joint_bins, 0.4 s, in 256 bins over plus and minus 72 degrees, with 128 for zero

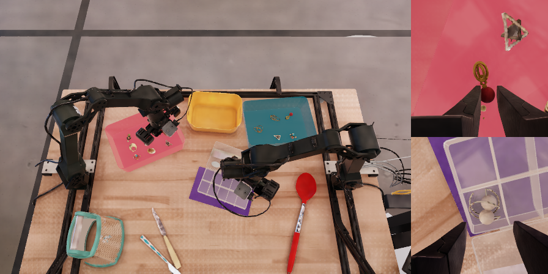R joints 3 107 69 -52 0 -53, -13 -132 52, 0 2 -100, 57 82 1, 39. L joints 36 113 69 -46 -1 75, 202 186 22, 2 -1 -100, -77 64 -2, 12. Camera -294 14 1052, 41 0 -91, 0 -100 0

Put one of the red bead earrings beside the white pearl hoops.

104 110 122 114 132 103 83 114 122 147 108 133 78 16
